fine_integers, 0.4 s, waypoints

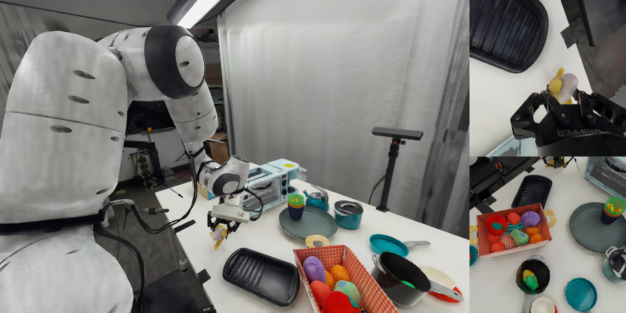R 369 295 69, -28 18 -94, -78 52 34, 54. Camera 110 -280 590, 52 80 -29, 82 -56 -9
36950,29502,6860,13893,-25963,-4480,5371

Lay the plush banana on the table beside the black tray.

37404,30091,5153,13836,-26025,-4464,1442
